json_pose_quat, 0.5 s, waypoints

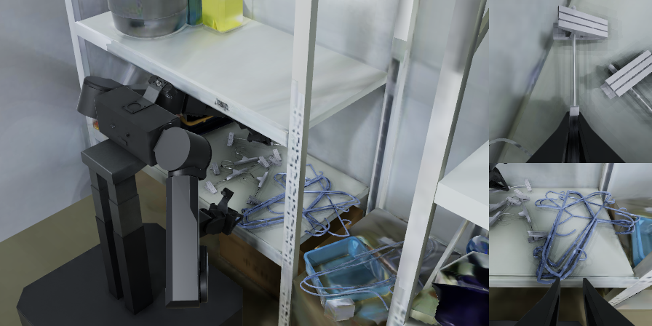R 194 -213 112, 91 2 -41, 2 -100 0, 23. L 658 88 30, 50 -27 -82, -83 -43 -36, 8. Camera -833 -1286 1410, 57 57 -59, 71 -70 0
{"right": {"position": [0.194, -0.213, 0.112], "rotation": [0.005, -0.841, -0.008, -0.542], "gripper": 0.023}, "left": {"position": [0.658, 0.088, 0.030], "rotation": [0.027, -0.791, 0.535, -0.297], "gripper": 0.008}}

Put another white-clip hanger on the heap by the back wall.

{"right": {"position": [0.195, -0.213, 0.113], "rotation": [0.006, -0.840, -0.011, -0.543], "gripper": 0.024}, "left": {"position": [0.658, 0.088, 0.029], "rotation": [0.026, -0.789, 0.537, -0.297], "gripper": 0.024}}
